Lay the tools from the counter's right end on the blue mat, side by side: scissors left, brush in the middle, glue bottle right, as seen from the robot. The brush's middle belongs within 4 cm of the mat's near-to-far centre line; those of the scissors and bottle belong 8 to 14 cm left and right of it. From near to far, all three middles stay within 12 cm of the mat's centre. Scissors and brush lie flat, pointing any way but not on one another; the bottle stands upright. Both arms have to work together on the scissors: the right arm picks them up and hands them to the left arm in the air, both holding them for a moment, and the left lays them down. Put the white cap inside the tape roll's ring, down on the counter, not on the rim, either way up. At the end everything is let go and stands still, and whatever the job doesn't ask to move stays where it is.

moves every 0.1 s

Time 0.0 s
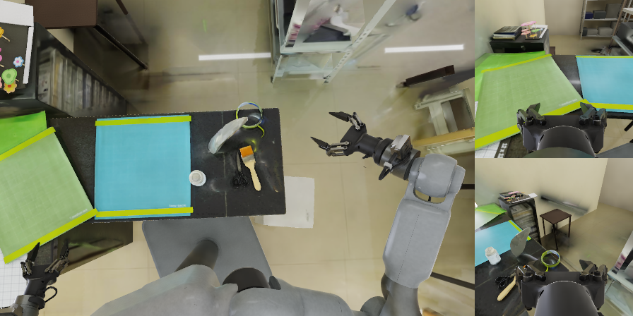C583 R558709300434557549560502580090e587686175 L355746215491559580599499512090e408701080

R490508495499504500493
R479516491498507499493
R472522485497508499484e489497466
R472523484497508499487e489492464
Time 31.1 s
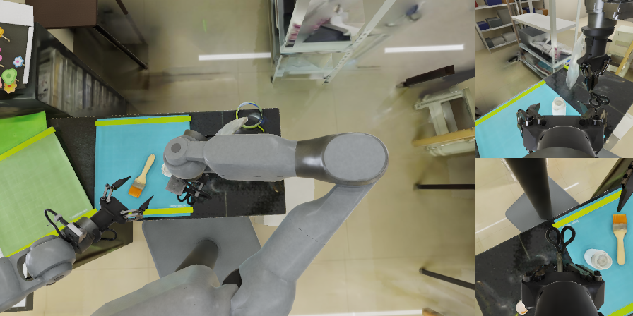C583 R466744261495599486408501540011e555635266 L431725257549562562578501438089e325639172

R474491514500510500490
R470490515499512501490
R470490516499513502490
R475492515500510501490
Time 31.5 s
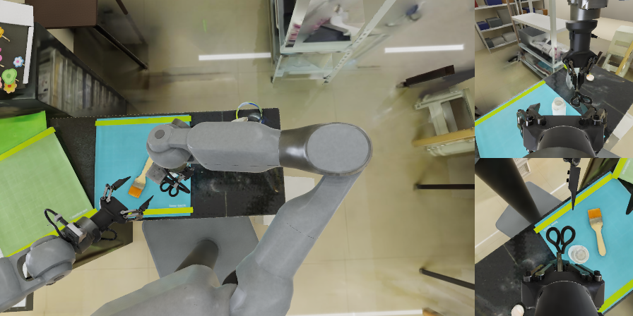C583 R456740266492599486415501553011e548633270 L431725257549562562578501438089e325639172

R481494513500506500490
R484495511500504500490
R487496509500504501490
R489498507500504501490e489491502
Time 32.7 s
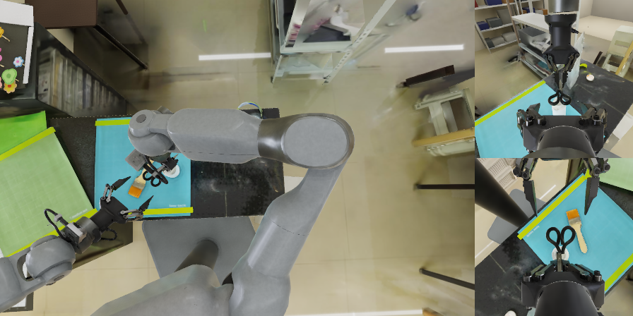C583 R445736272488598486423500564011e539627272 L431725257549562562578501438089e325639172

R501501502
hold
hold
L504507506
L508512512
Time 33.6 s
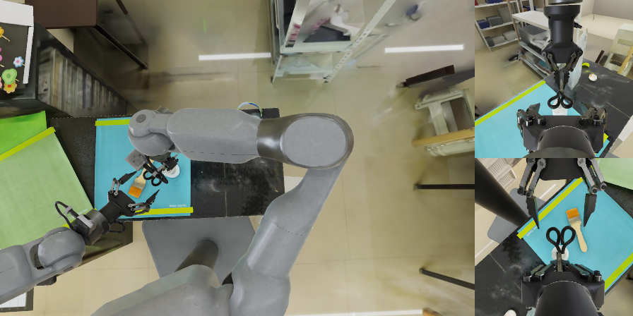C583 R445736273489598487423500564011e538627272 L434729262548562562579501438089e327640182

L505506506
L503505505
L503504504
L502504504
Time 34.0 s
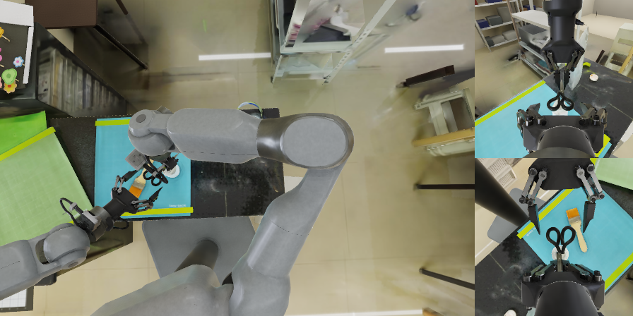C583 R445736273489598487423500564011e538627272 L435731264548562562579501439089e328641186

L503503503
L502503503
L503503503
L501502502500500500460
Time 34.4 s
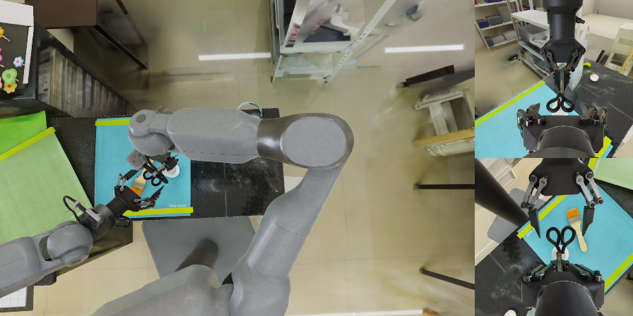C583 R445736273489598487423500564011e538627272 L436733265548562562579501438085e329642188

L500501501500500500460
L500500500500500500466
L500500500500500500484
L500500500500500500484
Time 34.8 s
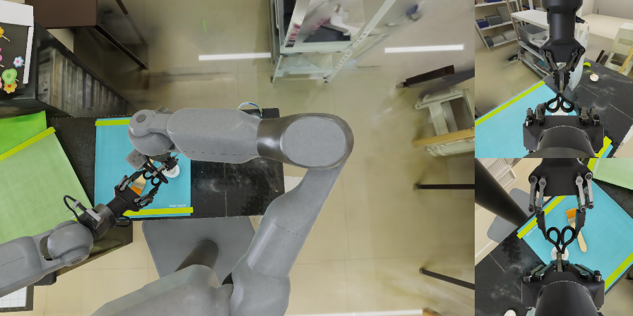C583 R445736273489598487423500564011e538627272 L436733265548562562579501438062e329642189

L500500500500500500484
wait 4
R500500500500501500526
R500500500500501500526
R500498500500500500522
R500496501500500500507
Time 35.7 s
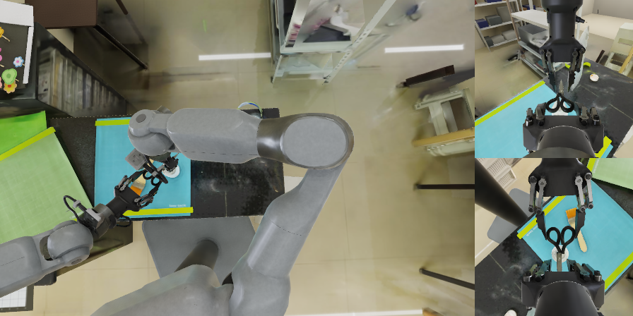C583 R445736273489598487423500564035e539626272 L436733265548562562579501438062e329642189

R501485502e501486493
R502476503e504481490
R514484498500502502500 L488505499501497499490
R525497488498504503500 L477511498502493498490
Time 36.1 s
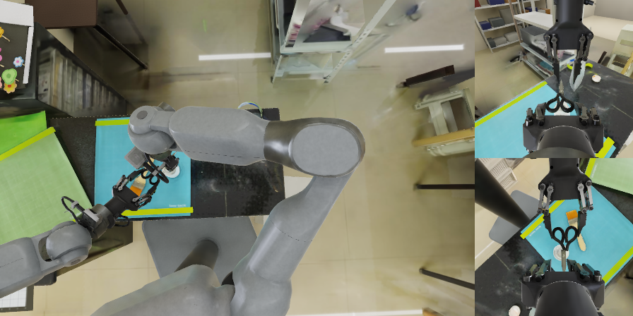C583 R447730273488598486424499564036e541622269 L435733266547561564580502439062e328642187

R525504485497504503500 L479513496501493499490
R523509487497505503509 L480513494501494499490
R525513485497506503509e533512483 L474514495502493498490
R528516482496507503507e535515480 L468518493501491498490
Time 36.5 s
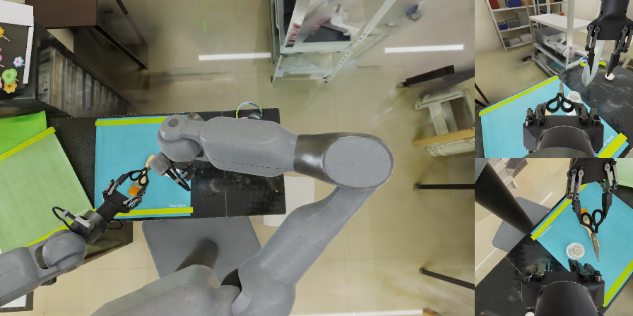C583 R458734265483597482428500570043e556628262 L423739265540558571586502450062e325647178

R528515485497507503511 L468518494502491498490
R529516489497508504510 L467517496502491498490
R530516490497509504507 L465519496502491498490
R518509493498506503500 L479512498501494499490
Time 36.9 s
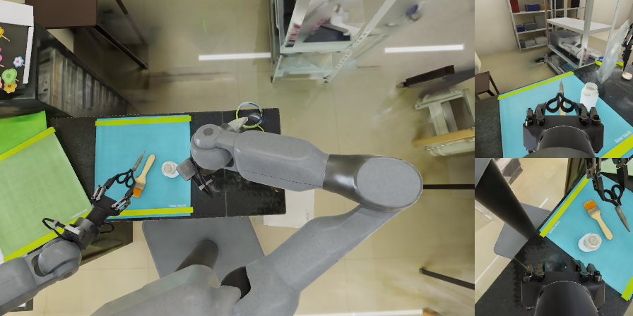C583 R469740261477595481435500576053e571638253 L410745263533554577592501460062e322652168

R518509495498506503509 L479513497501494499490
R525512498498508503509 L474513498502494499490
R531515495496510504506 L464520496502492499490
R517508497497507504500 L478512498501495500490e498509484
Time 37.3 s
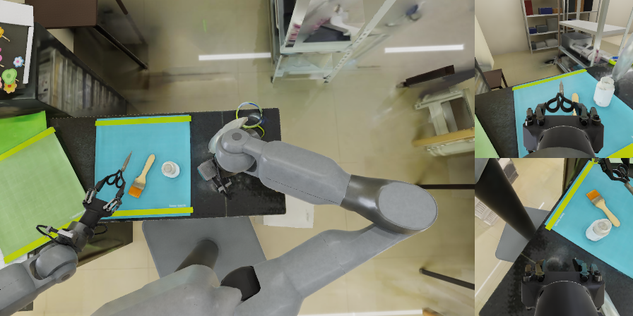C583 R479745260473594480442500582062e582651240 L400750263527551582595501469062e321655162

R515507500498508504500 L479513497501495500490e499509486
R525510504499509504500 L474512499503494499490
R529513503497511506500 L465519497502492499490
R514508502498509505500 L478513498501496499490
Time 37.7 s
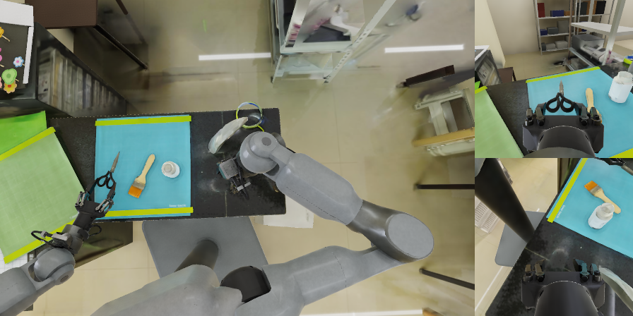C583 R489748261467592481451500587062e589670223 L390755262520549585597500477062e321659158

R516506508499509504500 L485516499502497500490
R526507512499510504500 L486520500503495500490
R530509515498512505500e505513462 L485526497501495500490
R529507518498513505500e505499473 L492522498501497500490
